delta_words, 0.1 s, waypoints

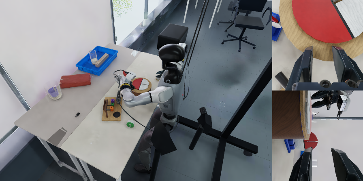R 168 833 1010, -96 1 -28, -1 -100 0, 25. L -18 852 897, 42 79 44, 74 -2 -68, 25. Camera 966, 1 70 71, 100 -1 0

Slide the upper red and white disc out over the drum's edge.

R right 1 down 11 near 8 tipaway 1 cw 9 open 1 L right 19 up 1 away 11 tipaway 0 open 1
